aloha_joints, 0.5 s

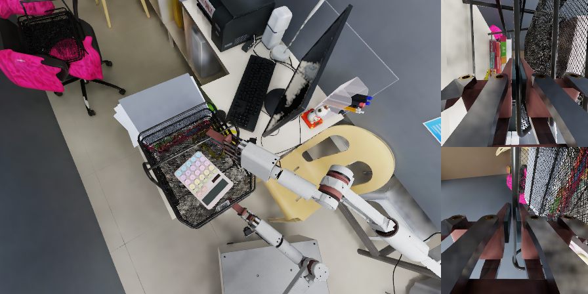R joints 155 -112 -140 -42 32 27 102, 721 310 303, 65 71 -29, -28 -13 -95, 6. L joints -85 -102 146 -80 -80 -102 -4, 538 257 128, 70 71 0, -1 1 100, 4. Torso joints 563. Base. Head 20 38. Camera 536 353 796, 29 -12 -95, -11 -99 9
[-1.485, -1.774, 2.549, -1.398, -1.393, -1.780, -0.064, 0.06, 2.710, -1.956, -2.443, -0.729, 0.559, 0.479, 1.783, 0.08, 0.563, 0.000, 0.000, 0.000, 0.350, 0.663]

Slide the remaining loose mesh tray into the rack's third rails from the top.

[-1.497, -1.767, 2.554, -1.387, -1.404, -1.784, -0.072, 0.00, 2.710, -1.956, -2.443, -0.729, 0.560, 0.479, 1.783, 0.00, 0.563, 0.000, 0.000, 0.000, 0.348, 0.661]
